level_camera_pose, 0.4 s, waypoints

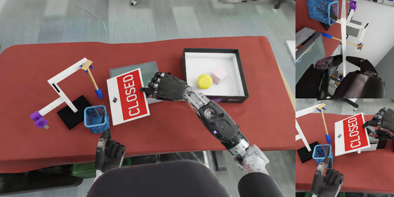R -24 553 317, -92 27 28, -33 -93 -18, 5, tips 19 22 140, 19 55 142, 4 36 88, -12 31 84, -31 31 83. L -136 597 189, -10 -45 89, 10 88 46, 26, tips 14 19 140, 13 69 146, 15 37 84, 30 31 80, 47 27 75. Camera 766, -1 89 46, 100 1 0
R494638329408527528467407482005t500500500i500500500m500500500r500500500l500500500 L466649297490455589510588546026t500500500i500500500m500500500r500500500l500500500

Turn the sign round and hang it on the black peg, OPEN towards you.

R494638329408527528467407482000 L459642297525425561486560579033
